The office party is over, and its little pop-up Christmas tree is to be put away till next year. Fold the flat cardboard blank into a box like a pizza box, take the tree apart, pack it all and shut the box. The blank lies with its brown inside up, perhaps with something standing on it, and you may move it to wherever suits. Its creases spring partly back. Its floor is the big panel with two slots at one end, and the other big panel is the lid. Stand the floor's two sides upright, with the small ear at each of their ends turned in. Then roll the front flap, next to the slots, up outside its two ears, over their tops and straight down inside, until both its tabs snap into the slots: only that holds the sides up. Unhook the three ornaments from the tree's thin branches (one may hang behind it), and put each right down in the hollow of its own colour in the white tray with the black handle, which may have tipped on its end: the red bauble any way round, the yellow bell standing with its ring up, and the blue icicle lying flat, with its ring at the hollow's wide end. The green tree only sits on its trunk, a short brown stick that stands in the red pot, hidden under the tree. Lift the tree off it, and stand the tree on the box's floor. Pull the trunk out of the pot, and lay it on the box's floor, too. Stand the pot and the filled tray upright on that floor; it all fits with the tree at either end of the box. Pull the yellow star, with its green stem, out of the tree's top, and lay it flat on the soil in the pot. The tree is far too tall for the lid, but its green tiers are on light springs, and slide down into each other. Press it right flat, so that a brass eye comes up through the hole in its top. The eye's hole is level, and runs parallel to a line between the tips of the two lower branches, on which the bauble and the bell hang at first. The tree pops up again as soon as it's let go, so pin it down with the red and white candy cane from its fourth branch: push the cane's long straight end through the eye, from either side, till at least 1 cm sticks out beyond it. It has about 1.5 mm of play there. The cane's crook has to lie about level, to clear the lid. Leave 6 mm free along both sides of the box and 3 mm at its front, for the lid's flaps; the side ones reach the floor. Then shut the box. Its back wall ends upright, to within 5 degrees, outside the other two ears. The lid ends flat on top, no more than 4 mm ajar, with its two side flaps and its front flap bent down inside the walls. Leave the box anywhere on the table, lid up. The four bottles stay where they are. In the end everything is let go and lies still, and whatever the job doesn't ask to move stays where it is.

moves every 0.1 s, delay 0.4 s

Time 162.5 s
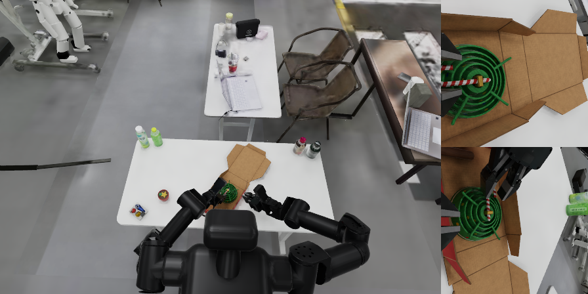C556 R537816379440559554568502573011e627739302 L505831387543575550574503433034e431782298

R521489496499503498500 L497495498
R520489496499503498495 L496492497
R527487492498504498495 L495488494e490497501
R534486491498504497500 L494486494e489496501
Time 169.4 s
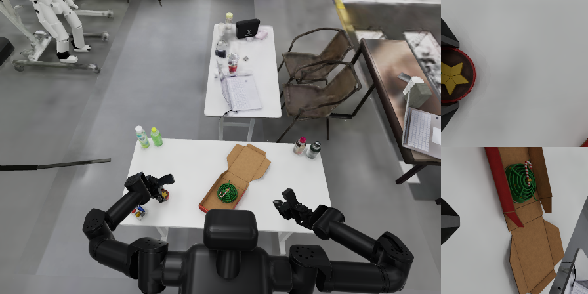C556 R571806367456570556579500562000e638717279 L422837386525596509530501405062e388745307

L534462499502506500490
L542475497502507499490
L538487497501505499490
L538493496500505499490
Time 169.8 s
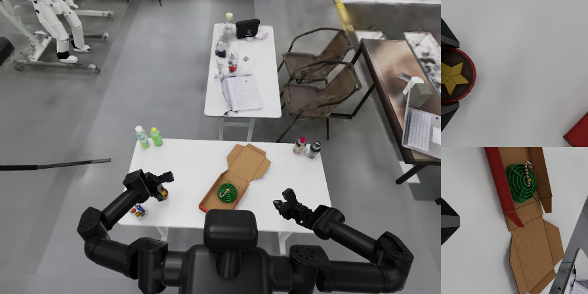C556 R571806367456570556579500562000e638717279 L424826385525597506527499404062e386742307

L525494498500504500490
L525495498501503500490
L530494497501503500490
L540494496500505499490
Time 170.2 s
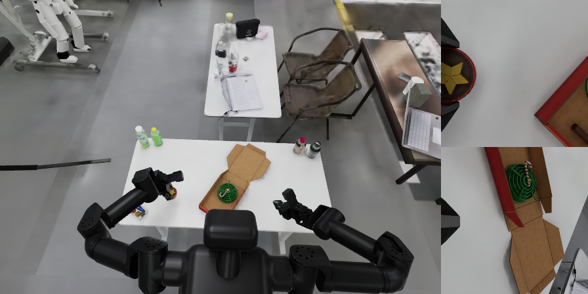C556 R571806367456570556579500562000e638717279 L440819382526596505519500402062e387742309

L525495499500503499490
L525495498501503499490
L530494497501504500490
L540493496501506499490
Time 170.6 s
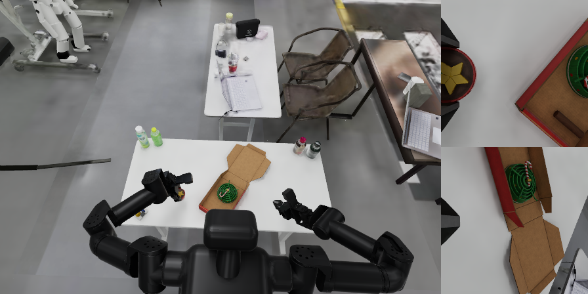C556 R571806367456570556579500562000e638717279 L451818380526596504515500401062e391745312

L526494498500503500490
L525496498500503500490
L531496497501504500490
L539495495501505499490
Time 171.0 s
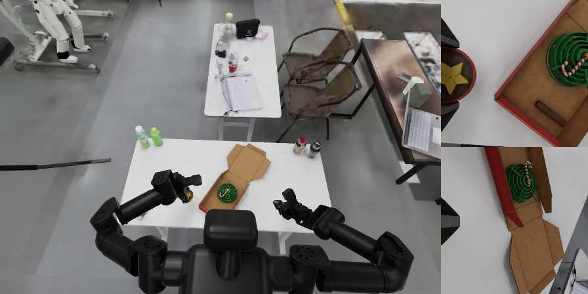C556 R571806367456570556579500562000e638717279 L462817378527596503509500400062e395747317

L525495498500503499490
L525497498500503500490
L530500497501504500490
L540500494500506499490
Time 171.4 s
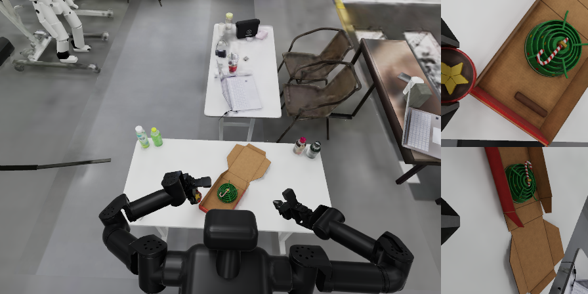C556 R571806367456570556579500562000e638717279 L473817376527596501505500400062e401750321

L524499498
L524500499501503500490
L529503498501503500490
L536503495500504500490
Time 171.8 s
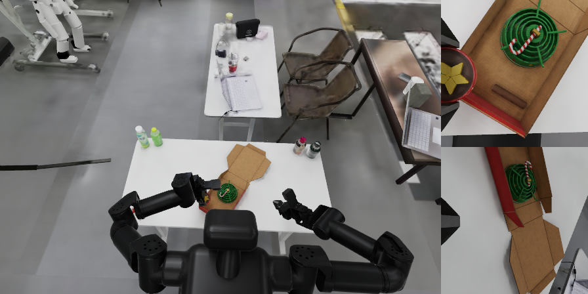C556 R571806367456570556579500562000e638717279 L485817373527596499500500400062e408753326

L524501499e517500512
L519501500501503500490
L517501501
L518501499501502499490
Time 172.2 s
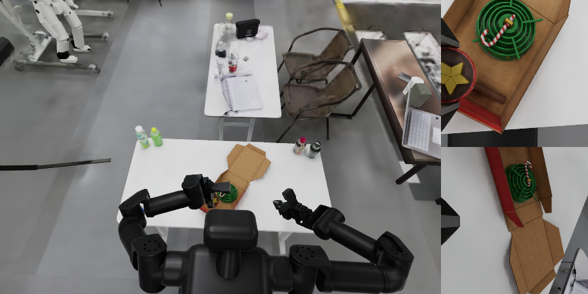C556 R571806367456570556579500562000e638717279 L496819371527596498495499400062e415755330

L515500500501502499490
L512500500
L510500500
L508499501500501500490
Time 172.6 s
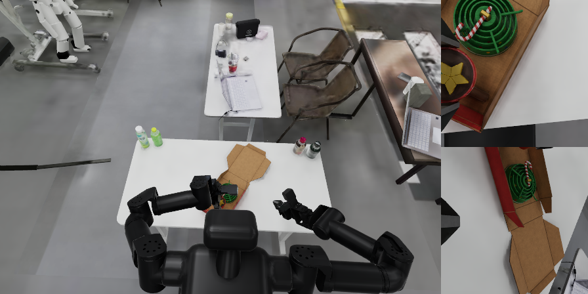C556 R571806367456570556579500562000e638717279 L503820370527596498492500400062e421755333

L507499501
L508499501
L509499500501501500490
L505499501
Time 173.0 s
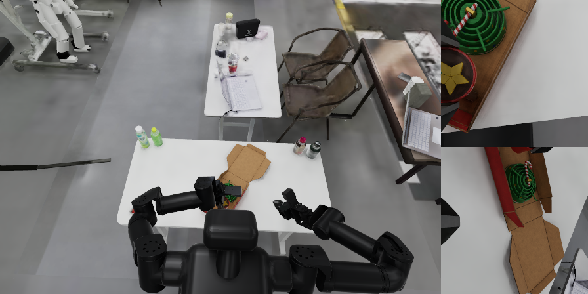C556 R571806367456570556579500562000e638717279 L507821369527596497491500400062e425756334

L502498502
L501498503
L501498503
L501497503
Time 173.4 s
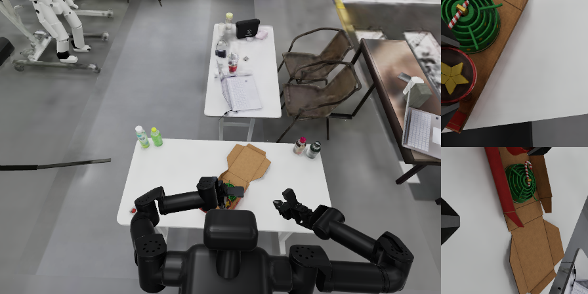C556 R571806367456570556579500562000e638717279 L510821368527596497489500401062e427757334

L500498502
hold
hold
hold
L499511501
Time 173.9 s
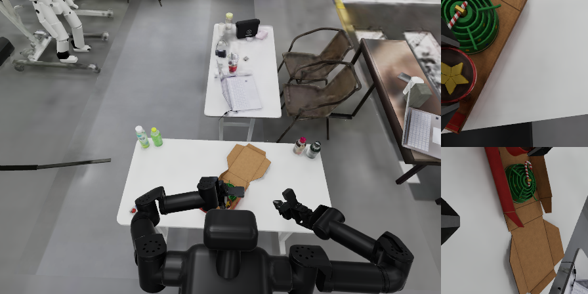C556 R571806367456570556579500562000e638717279 L510821369527596498489500401062e427757334

L497523501
L496520498
L498518496
L499518499
L499519497
L500512497
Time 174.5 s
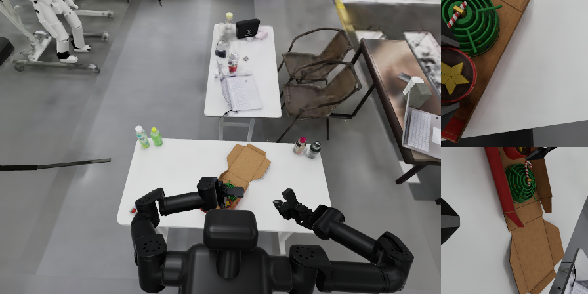C556 R571806367456570556579500562000e638717279 L509826370527596498490501401062e427758333

L500510497
L500510498
L500511498
L501509498
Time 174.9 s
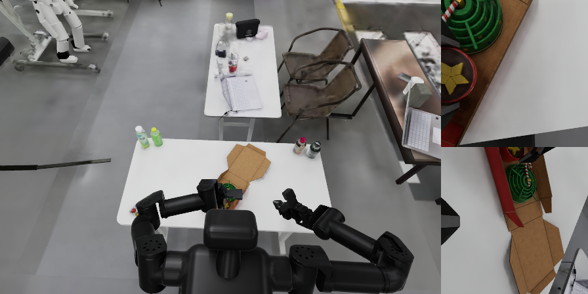C556 R571806367456570556579500562000e638717279 L509831370527596498490501401062e427760331

L500508497
L500509497
L500509497
L500506498499501500514
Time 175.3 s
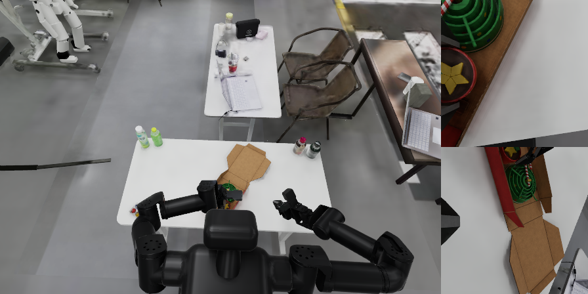C556 R571806367456570556579500562000e638717279 L509834370527596498490501401062e428761331

L501503498499501500508
L499503497499500501505
L500502497
L500501498
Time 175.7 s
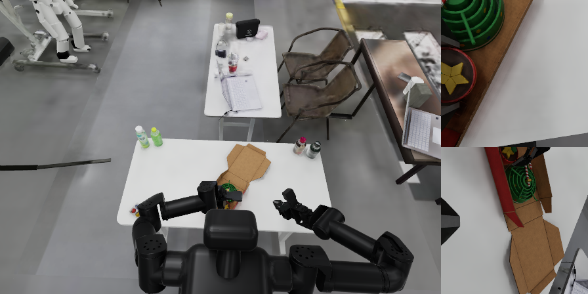C556 R571806367456570556579500562000e638717279 L509837370527596498489501401064e428762330

L500501498
hold
hold
hold
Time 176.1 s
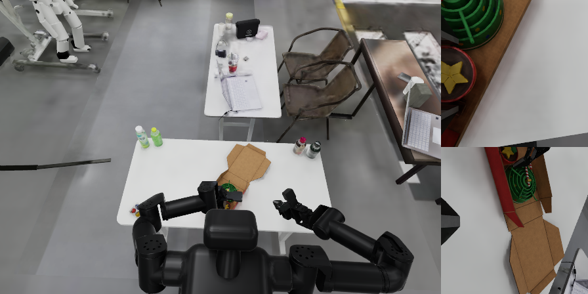C556 R571806367456570556579500562000e638717279 L509837370527596498489501401070e428762330

hold
L497489500
L493477500
L484462502501498500500
L477454503501496500500
L471465502500493501493
L467480499500491502493
L464488495499490502495
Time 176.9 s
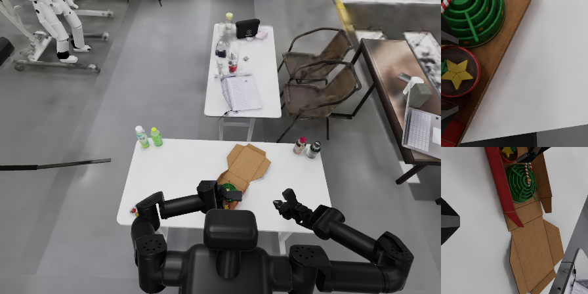C556 R571806367456570556579500562000e638717279 L506830368526596497490499400070e425760331

L477493496499494501500
L477496497500493501495
L470497494499491502495
L462497494499490503500
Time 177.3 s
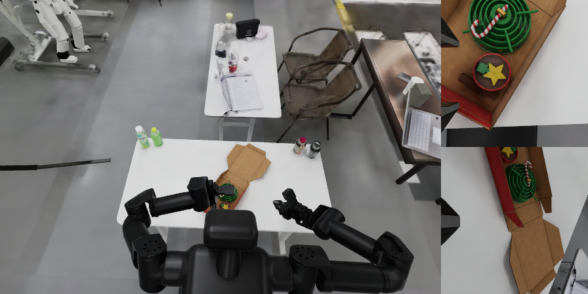C556 R571806367456570556579500562000e638717279 L493819368524597499502498400063e416755330

L475498496499493502500
L475498496499493501494
L469498494499491502494
L461498494500489503500
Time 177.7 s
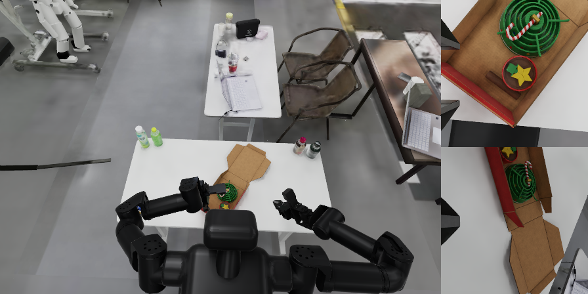C556 R571806367456570556579500562000e638717279 L482817367521598500513497401059e409755325

L476498495500494502500
L475498495499493502494
L469498494499491502494
L461497494499489503500
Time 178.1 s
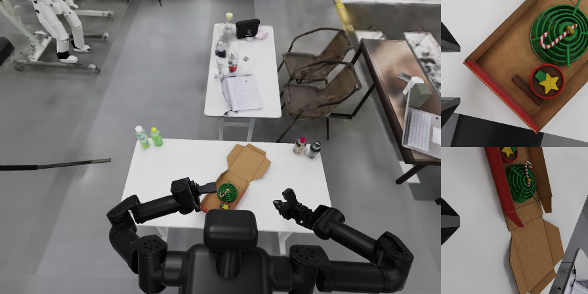C556 R571806367456570556579500562000e638717279 L470817365518598502525497403053e403754320

L474498495499492502500e482473500
L473496498500492503495e483472501
L466492501501490504495e482475494
L458492501501489504500
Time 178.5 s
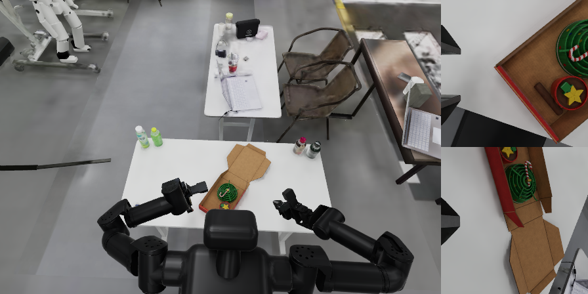C556 R571806367456570556579500562000e638717279 L459816362517599501535495406048e397750316

L473496500501493502500
L474498496500493502494
L469498493499491502494
L460497495499489503500
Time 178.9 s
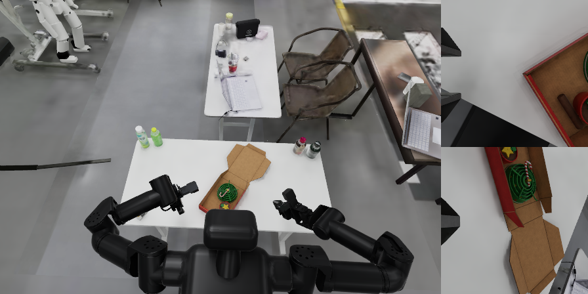C556 R571806367456570556579500562000e638717279 L447815361513599502546496411043e390743313

L473498496499493502500e490484491
L474500497500493503495e490482492
L466501499500491503495
L459502499499489503500
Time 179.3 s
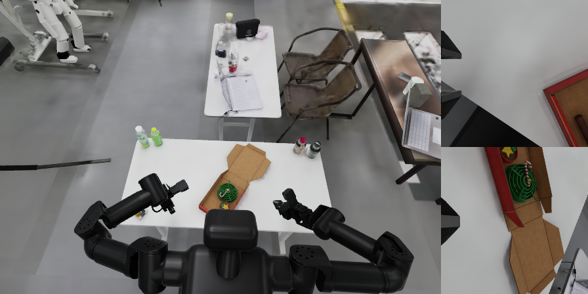C556 R571806367456570556579500562000e638717279 L435814359510599502556496417037e385738307

L473502497499493502500
L474504499500493503494
L469508500499491503494
L463509499499490503500e495487493
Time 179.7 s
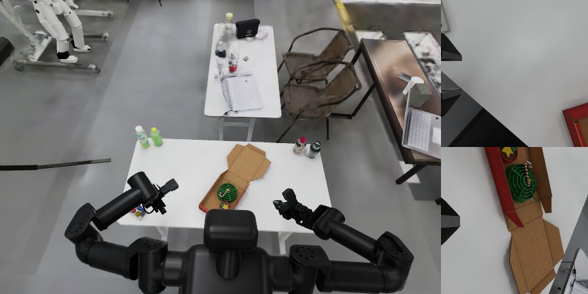C556 R571806367456570556579500562000e638717279 L423814358507600502566497425033e381733303

L475506499499493502500e496488496
L477504501500494502495
L480505503500495501495
L479505500499495502500
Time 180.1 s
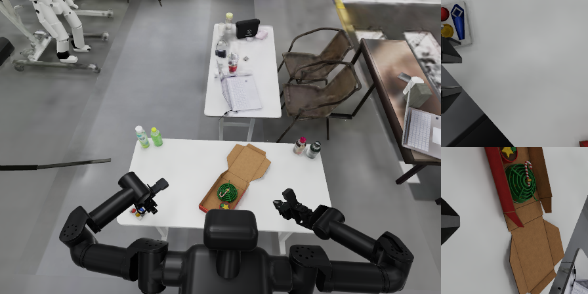C556 R571806367456570556579500562000e638717279 L413817357504600501574498432027e379730300

L485505499499496502500
L488504500500496501500
L490503500500497501500
L490502499
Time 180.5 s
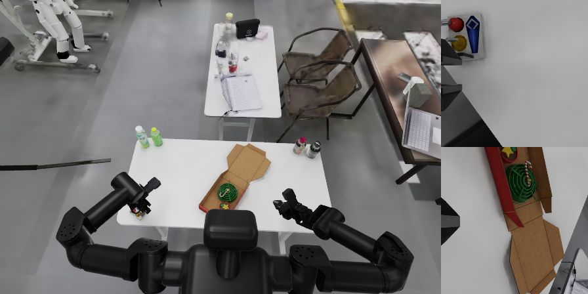C556 R571806367456570556579500562000e638717279 L405819358501600500579499438023e378727299

L491502500500498501500
L491503499500497501500
L492503500
L494501500
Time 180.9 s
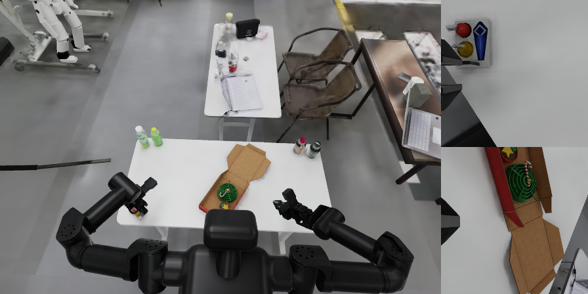C556 R571806367456570556579500562000e638717279 L401821358500600500581500441023e378727298

L496500500
hold
hold
hold
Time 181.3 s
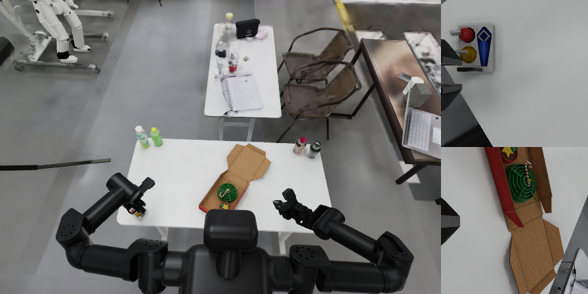C556 R571806367456570556579500562000e638717279 L398822358500600500582500443023e378727298

hold
L498510500500499500500
L497518500
L498520498
L500516498
L500513499
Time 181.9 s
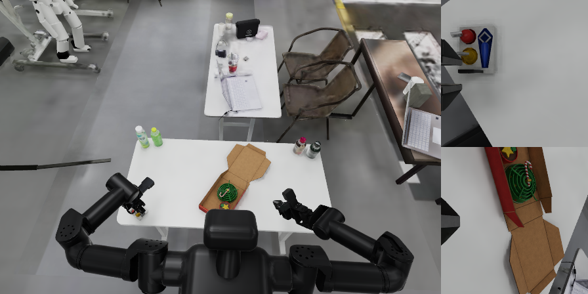C556 R571806367456570556579500562000e638717279 L397822359500600501583501444023e378728298

L501511499
L501509499
L501506500
L501506500
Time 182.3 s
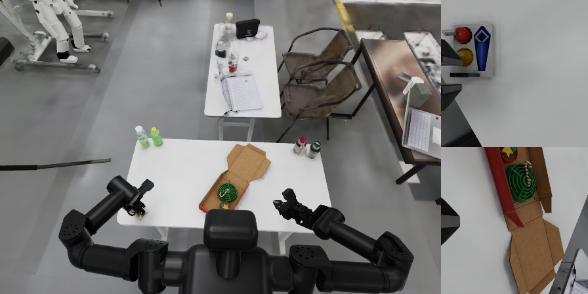C556 R571806367456570556579500562000e638717279 L396829359499600500583501444023e379730298

L502507500
L502508499
L501507500
L501504500500499500477
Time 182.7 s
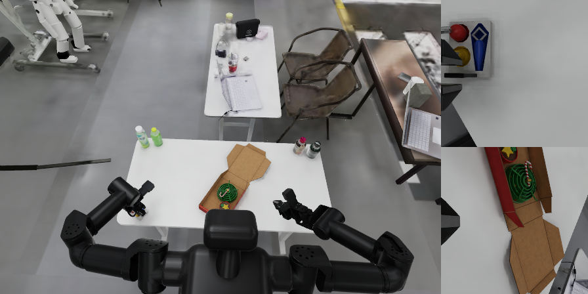C556 R571806367456570556579500562000e638717279 L396832359499600500583501444023e379731299

L501502500500499500477
L501500500500500500488
L501500500500500500495
L500500501500500500495
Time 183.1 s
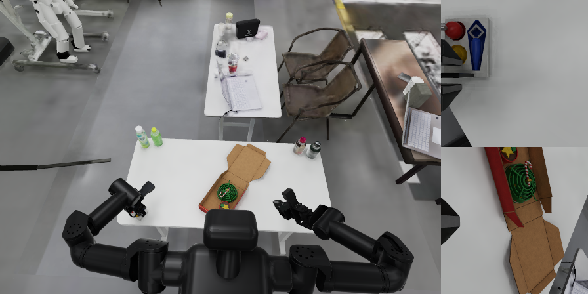C556 R571806367456570556579500562000e638717279 L396834358500600500583500444012e380732299

L500500501500500500495
hold
hold
hold
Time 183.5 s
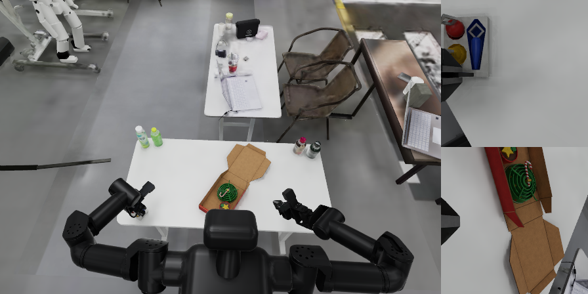C556 R571806367456570556579500562000e638717279 L397834358500600500583500445006e380732299

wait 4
L501493500
L501486500
L499474502500496500495
L498467503501491501495
L509463508502486501495
L520464510501482500495
L529476513501483499495
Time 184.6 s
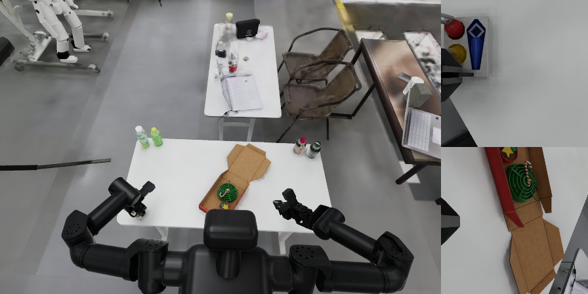C556 R571806367456570556579500562000e638717279 L398830357500600498585499447006e379731299

L532488513501484500495e506506514
L528495509500488500495e504501512
L525496509500488500495
L530496511500486500495
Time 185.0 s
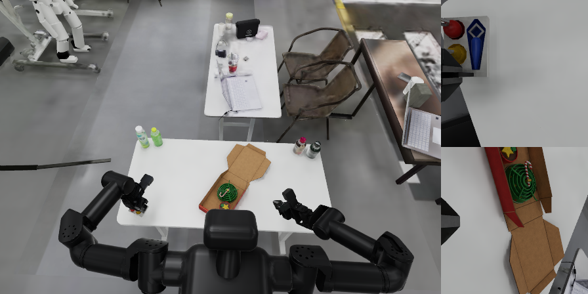C556 R571806367456570556579500562000e638717279 L405816360499600500594501467006e380731301

L528499508500489500495
L529499507500489500495
L532497508500487500495
L530498506500489499495
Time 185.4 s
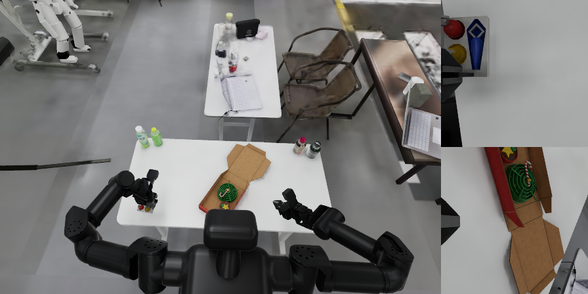C556 R571806367456570556579500562000e638717279 L417815364499600500599501487006e382733305

L530497507500489499495
L532497508499487500495
L531498506499490499495e506502510
L531499505500489499495e506501511
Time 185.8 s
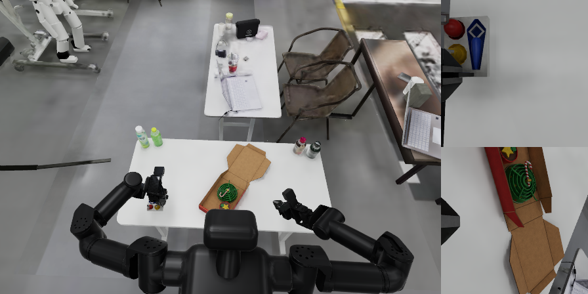C556 R571806367456570556579500562000e638717279 L429814367500600500600500504006e384737308

L532496509501487501495
L530496507500490500495
L532497506500489499495
L533498508500486499495e512504516
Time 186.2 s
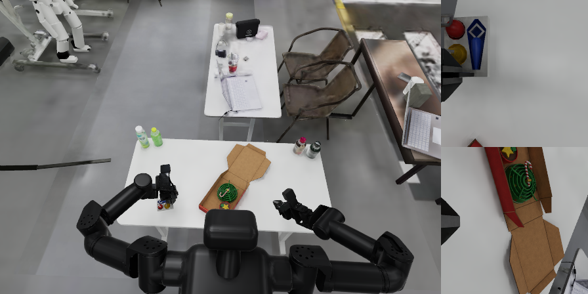C556 R571806367456570556579500562000e638717279 L441813370500600499597501523006e387740311

L532499506500489499495e511500517
L529499508500490500495
L533500509500487500495
L531501507500489500495
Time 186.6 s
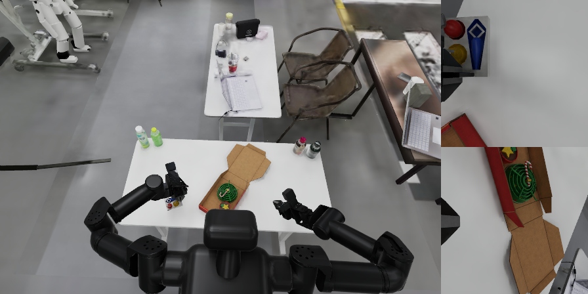C556 R571806367456570556579500562000e638717279 L454813373500600499591500542006e392743316

L532503505500490499495e518501520
L533505507500487500495e521499523
L528502508501489501495
L530503508500489500495
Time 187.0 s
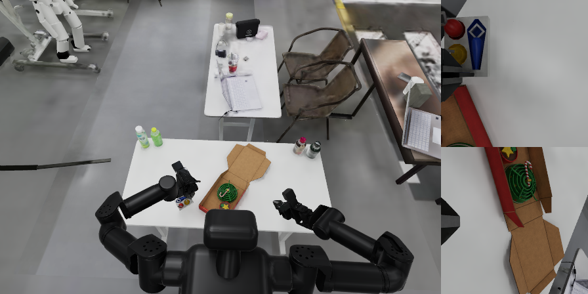C556 R571806367456570556579500562000e638717279 L466812376500600499583501556006e399746323

L529505508500488500495
L530505506500490499495e525497520
L517504502499494499495e512488516
L511500506501496501495
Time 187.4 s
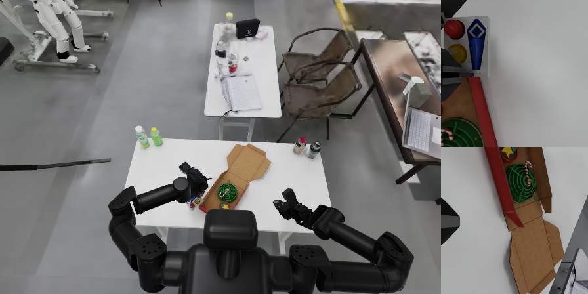C556 R571806367456570556579500562000e638717279 L477814379500600500571501571006e408747330

L511500507501494501495
L515502503500495500495
L511502502500496500495e511490512
L509502502500496500495e509487512
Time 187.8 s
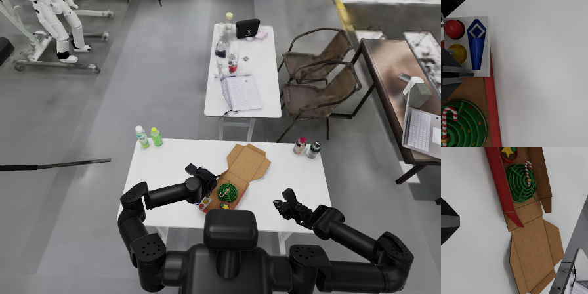C556 R571806367456570556579500562000e638717279 L485816381500600499562500578006e416747335

L506498505501497501495
L507499504500497500495
L507501502500497500495
L507501502
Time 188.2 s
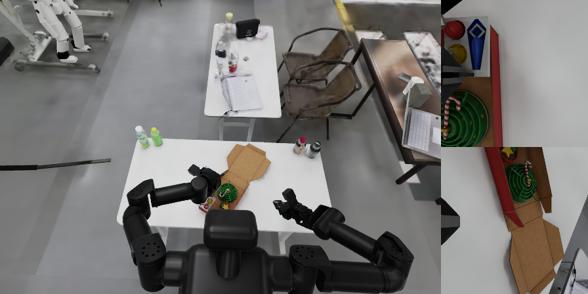C556 R571806367456570556579500562000e638717279 L491817382501600499556500583006e420747338

L505501501500498500495e505494505
Le502494504
L499498502
L499499501
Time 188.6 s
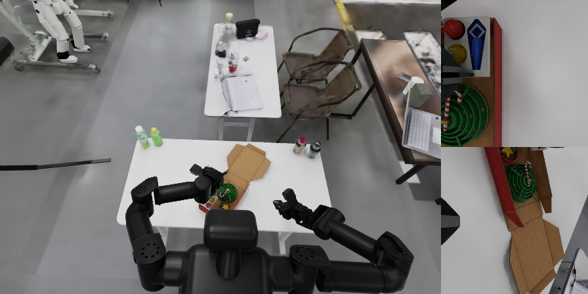C556 R571806367456570556579500562000e638717279 L494817383500600500553500585006e423745340

hold
hold
L504509499500501500495
L508520497
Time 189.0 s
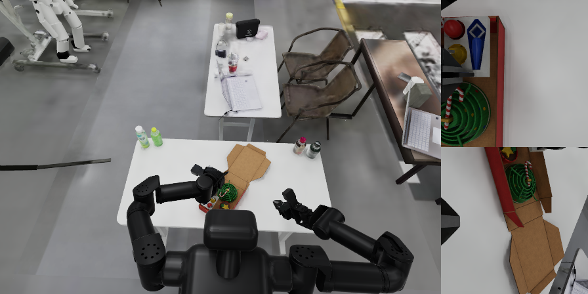C556 R571806367456570556579500562000e638717279 L494817383500600499552501585006e425745341

L507526495
L503524496499502500495
L501519498
L501515498
L501513498
L500511498
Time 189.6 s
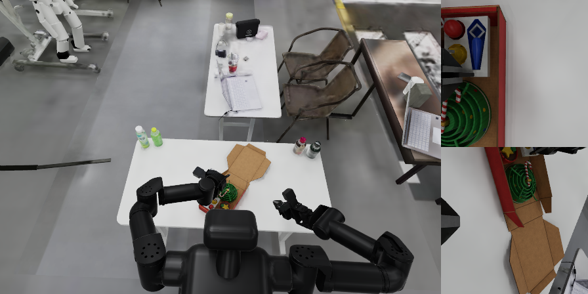C556 R571806367456570556579500562000e638717279 L496825383501600500554500584006e427747341

L500509498
L500508497
L500510496
L500512496
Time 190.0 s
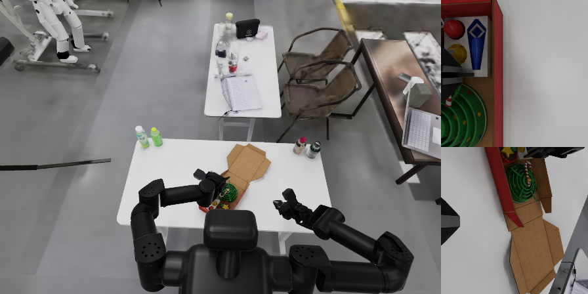C556 R571806367456570556579500562000e638717279 L496829383501600500554500584006e428749340

L499513495
L499511493
L499508492498500501514
L499507492498500501506
